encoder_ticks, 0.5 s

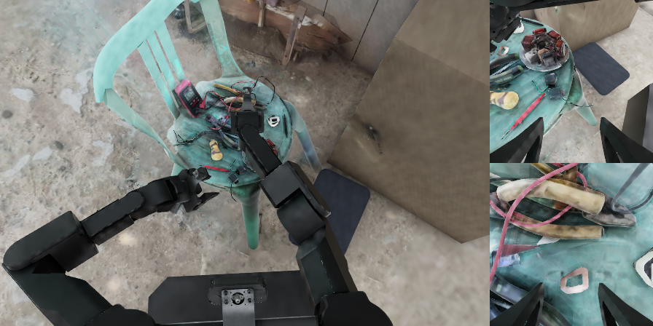R joints -53 -5 41 -40 -31 -30 60, 644 -53 34, 43 -1 -90, -4 -100 0, 50. L joints 48 -46 -71 107 58 -10 -33, 402 64 130, 31 -73 -61, -92 -38 -1, 52. Camera 63 -8 1180, 36 -2 -93, -5 -100 1
1449,1995,2517,1596,1690,1701,2731,50,2591,1524,1236,3261,2708,1932,1676,52

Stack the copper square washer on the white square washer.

1444,1987,2516,1631,1690,1712,2700,50,2591,1524,1236,3261,2708,1932,1676,52
